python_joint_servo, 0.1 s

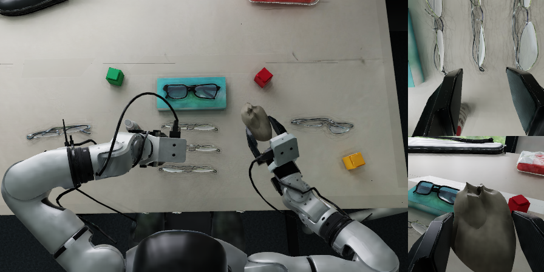R joints -10 -89 45 -32 67 -25 -17, 293 -149 124, 87 44 -22, 45 -89 0, 53. L joints -95 64 -89 -30 -56 50 -25, 242 64 73, 15 -34 -93, -99 3 -17, 40. Camera 128 -21 861, 18 -1 -98, 3 -100 1
right.servo_j([-0.174, -1.561, 0.794, -0.551, 1.171, -0.432, -0.302])
right.gripper.move(0.053)
left.servo_j([-1.657, 1.114, -1.559, -0.532, -0.986, 0.870, -0.429])
left.gripper.move(0.040)

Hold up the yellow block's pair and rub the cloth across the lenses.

right.gripper.move(0.036)
left.servo_j([-1.667, 1.103, -1.555, -0.519, -0.986, 0.868, -0.430])
